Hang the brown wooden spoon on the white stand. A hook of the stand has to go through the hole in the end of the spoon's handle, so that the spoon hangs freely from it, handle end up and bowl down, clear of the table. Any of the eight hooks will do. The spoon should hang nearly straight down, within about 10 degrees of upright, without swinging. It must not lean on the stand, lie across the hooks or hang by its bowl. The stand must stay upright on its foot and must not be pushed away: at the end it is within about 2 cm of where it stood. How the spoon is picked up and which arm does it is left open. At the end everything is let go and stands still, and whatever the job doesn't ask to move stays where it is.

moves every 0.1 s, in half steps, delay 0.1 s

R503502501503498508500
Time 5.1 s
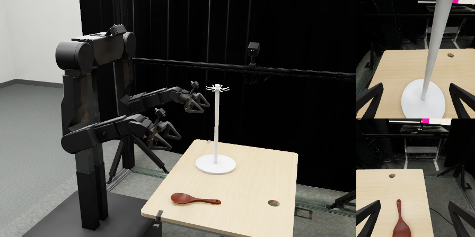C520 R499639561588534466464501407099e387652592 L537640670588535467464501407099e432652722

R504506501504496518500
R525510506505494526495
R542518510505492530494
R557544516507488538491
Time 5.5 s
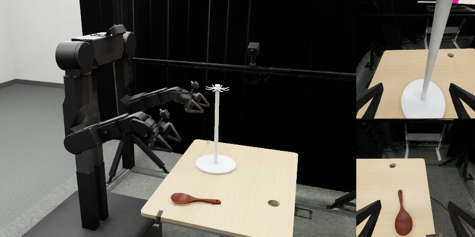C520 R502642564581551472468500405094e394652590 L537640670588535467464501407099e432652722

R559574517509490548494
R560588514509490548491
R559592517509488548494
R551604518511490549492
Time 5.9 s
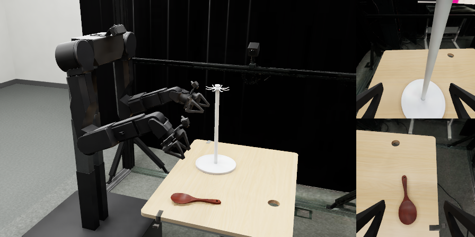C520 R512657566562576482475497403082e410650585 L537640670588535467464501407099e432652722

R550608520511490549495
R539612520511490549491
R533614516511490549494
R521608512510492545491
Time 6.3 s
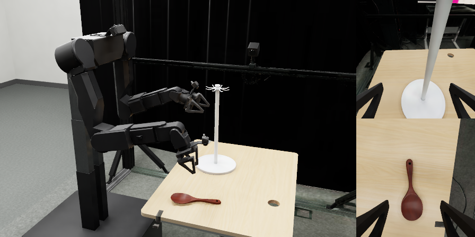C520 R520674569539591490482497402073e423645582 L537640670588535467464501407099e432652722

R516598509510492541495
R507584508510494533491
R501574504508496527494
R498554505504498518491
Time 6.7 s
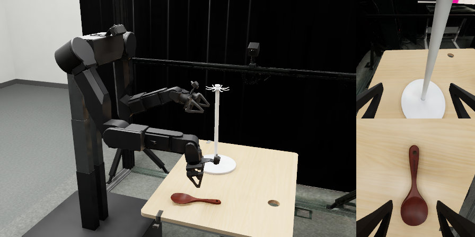C520 R523690571517598498487500401062e435639580 L537640670588535467464501407099e432652722

R497542503502498512495
R499522503
R500506500
hold
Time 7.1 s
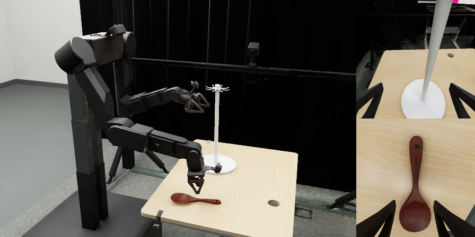C520 R522697571511599500488501401055e439637579 L537640670588535467464501407099e432652722

R504498501
R504498501
R504498501
R504498499
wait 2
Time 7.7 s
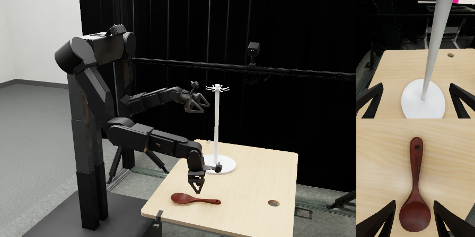C520 R523697571511599499488501401055e440636579 L537640670588535467464501407099e432652722

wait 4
R506512498499500496500
R512524498
R508542497501502496493
R508552499500502494493
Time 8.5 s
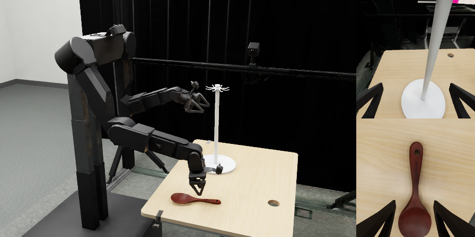C520 R525700571515599499488501401054e441636579 L537640670588535467464501407099e432652722

R496554499500500500493
R489550500
R493534498498500505495
R496522499
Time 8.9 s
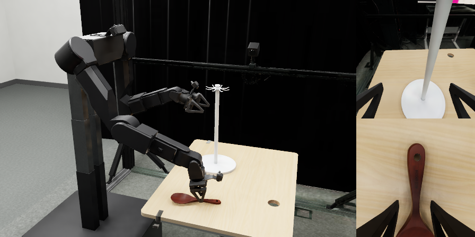C520 R526709571517599499487501401045e444633579 L537640670588535467464501407099e432652722

R498512501
R497504499
hold
hold
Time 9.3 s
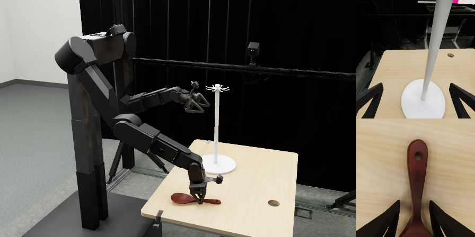C520 R526711571516599499487501401043e446632579 L537640670588535467464501407099e432652722

hold
hold
hold
hold
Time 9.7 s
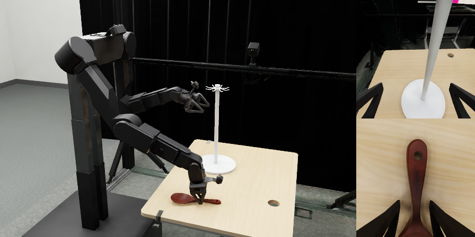C520 R526711571516599499488501401043e446632579 L537640670588535467464501407099e432652722

R499500498500500500460
R499500498500500500460
R499500498500500500472
R499500498500500500487
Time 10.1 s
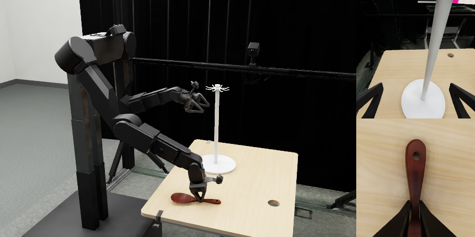C520 R526711571516599499488501401014e446632579 L537640670588535467464501407099e432652722

R499500498500500500487
R499500498500500500487
R500482500
R500466500
R505432507501498491490
R495418515504496492490
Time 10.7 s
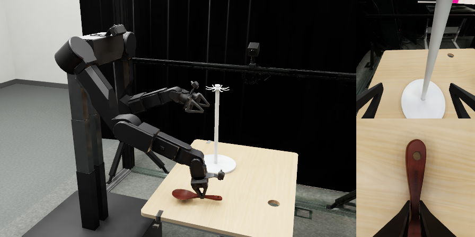C520 R527705572514599498489500401014e445633579 L537640670588535467464501407099e432652722

R497394516508492480490
R505372515511488471490
R506368517512482464490
R502378525514478463490
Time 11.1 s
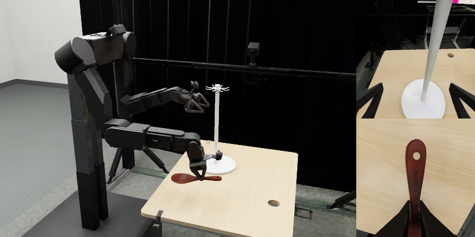C520 R527680578528596508501508400014e435639580 L537640670588535467464501407099e432652722

R495390527514478463490
R494394532516478462490e460510478
R491400535516476462490e467504474
R491404533511474464490
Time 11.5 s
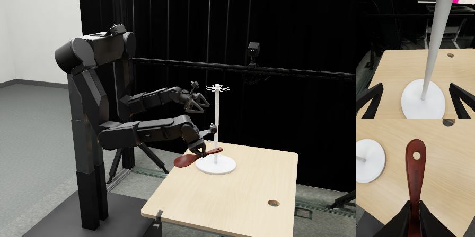C520 R528661584547585524519517403014e430641578 L537640670588535467464501407099e432652722

R493408551517472464490
R495412557518472462490
R497420556518474462490e487494475
R496424559521472463490e490492472
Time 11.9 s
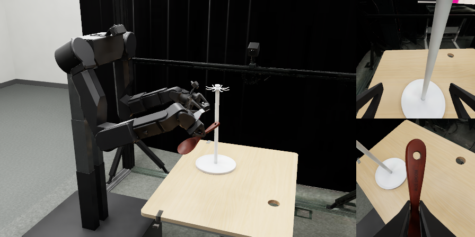C520 R529638596563561547546520413014e428641574 L537640670588535467464501407099e432652722

R493440558512468464490
R502436565517468460490
R506442570521466458490
R513448565521466458490
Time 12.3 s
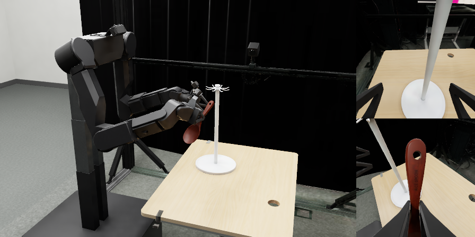C520 R528625608564536567570509429014e429639572 L537640670588535467464501407099e432652722

R515468567521468465490
R519478563520472467490
R521496558512482481490
R525502551510490492490
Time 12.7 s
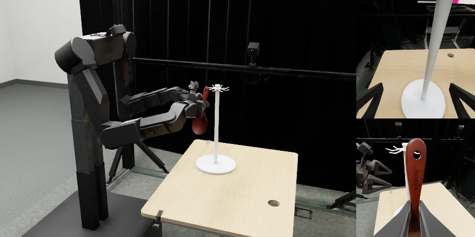C520 R531620621555513582583497445014e435638576 L537640670588535467464501407099e432652722

R523506547507494495490
R526510542
R522510537
R519508534
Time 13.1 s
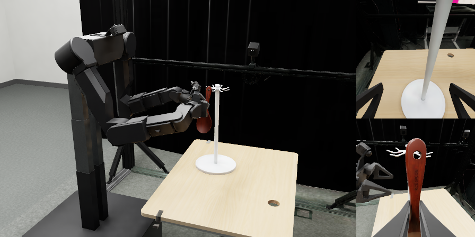C520 R535622630553511584585497447014e439638581 L537640670588535467464501407099e432652722

R515504524e513492500
R511502519e510492492
R504504511
R503504497
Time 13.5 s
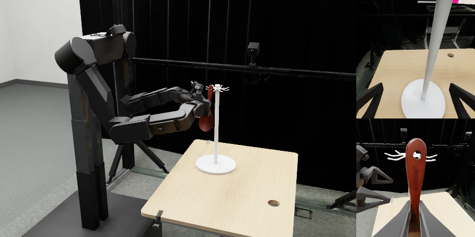C520 R537622635553508584585497447014e441637583 L537640670588535467464501407099e432652722

R502504495
R502502495
R502502495
R502502495
R501502496
hold
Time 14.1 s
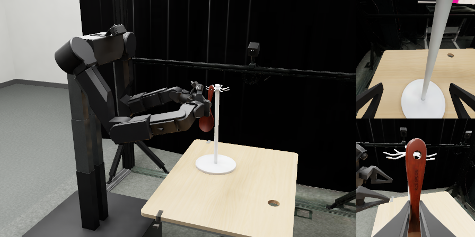C520 R537622634553509584585497447014e441637583 L537640670588535467464501407099e432652722

hold
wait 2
R501506508
R502512516
R500516523
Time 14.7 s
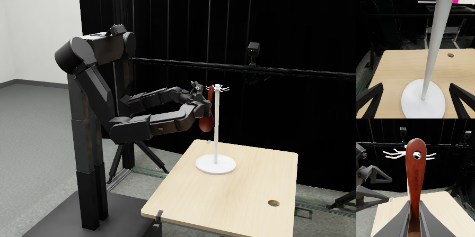C520 R537623634554509584584497446014e441637583 L537640670588535467464501407099e432652722

R498514524
R499512526
R501510525e502498499
R499510520e500498494
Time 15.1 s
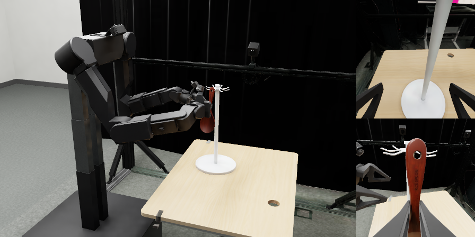C520 R538624636554509584584496446014e442637583 L537640670588535467464501407099e432652722

R494510513
R497502497
R497500497
hold
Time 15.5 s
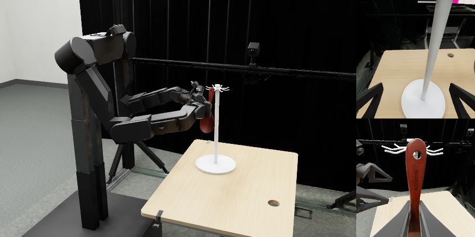C520 R538625639553510584585497447014e442636583 L537640670588535467464501407099e432652722

hold
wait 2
R499500503
R501498504498500501490
R502498506
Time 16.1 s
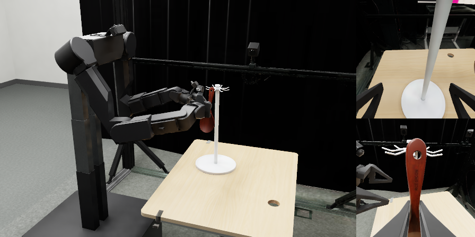C520 R538625638553510584585497447014e442636583 L537640670588535467464501407099e432652722

R500498506
R501498508
R501500508e502494489
R502502510e503492486
R499504509
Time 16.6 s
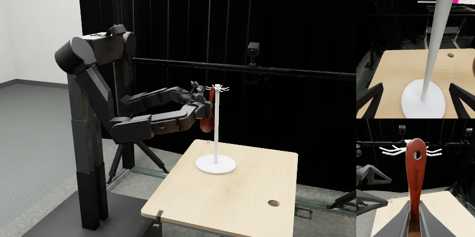C520 R538626640553510584585499447014e442636582 L537640670588535467464501407099e432652722

R504496499
R504494499
R504494499
R504494499
R504494499
R504496499
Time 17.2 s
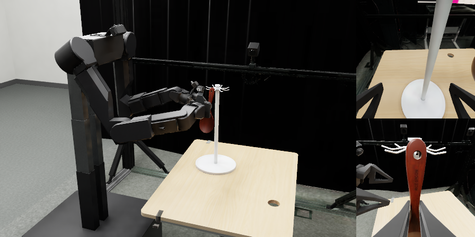C520 R538625640553510584585498447014e442636582 L537640670588535467464501407099e432652722

hold
hold
hold
R503502509502500499490
R504504518506500498490
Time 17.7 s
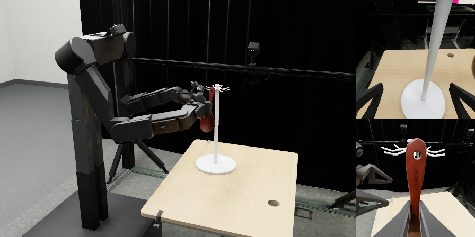C520 R539625640553509584585497447014e443635581 L537640670588535467464501407099e432652722

R506508523509498497490
R509512524511498496490
R508510529514496497490
R509506531514496497490e515492505
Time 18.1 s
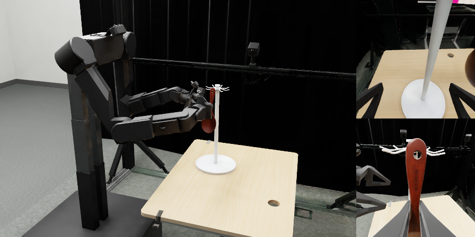C520 R540626642553503584585497447014e443635582 L537640670588535467464501407099e432652722

R511506526513498495490e515490501
R508512523511496496490
R509506518511498496490
R509508518510498498490
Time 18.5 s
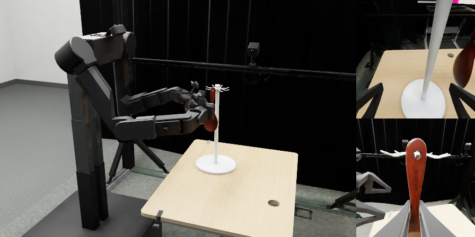C520 R542627645552492585585498448014e446634582 L537640670588535467464501407099e432652722

R504506522510496498490
R504504518508498499490
R503504514
R502504510e506496498
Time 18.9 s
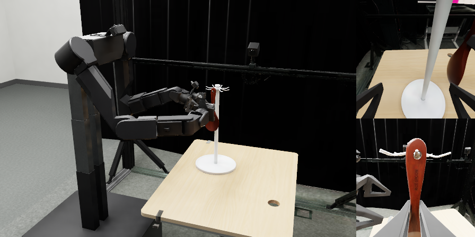C520 R542627647551486585586499449014e447633583 L537640670588535467464501407099e432652722

R502502510e505494496
R498500507
hold
hold
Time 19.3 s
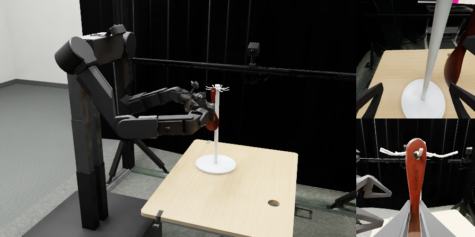C520 R543627649550486585586498449014e448632583 L537640670588535467464501407099e432652722

hold
hold
R500502500500500500522
R500502500500500500522
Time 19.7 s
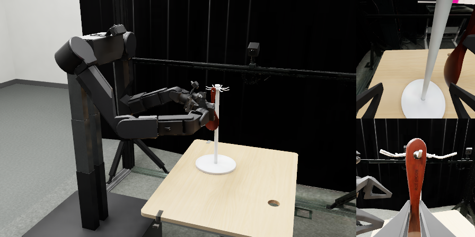C520 R543627649550486585586499449015e448632583 L537640670588535467464501407099e432652722

R500502500500500500519
hold
hold
hold
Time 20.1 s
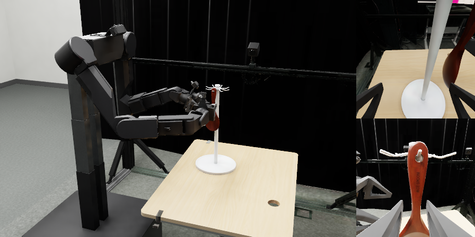C520 R543627649550485585586499449034e448632583 L537640670588535467464501407099e432652722

hold
R492502490500500500510
R486502479500500500510
R472500453500500500515
R459502432500502500510
R454506425500502500514
